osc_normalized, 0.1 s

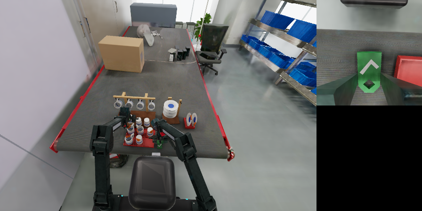R 400 -6 13, -1 -1 -100, -6 100 -1, 37. L 568 256 93, 68 1 -73, -2 100 -1, 46. Camera -72 11 930, 69 1 -72, 6 -100 3

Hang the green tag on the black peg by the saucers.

[0.002, -0.009, 0.049, 0.000, 0.000, 0.000, 0.40, 0.000, 0.000, 0.000, 0.000, 0.000, 0.000, 0.37]
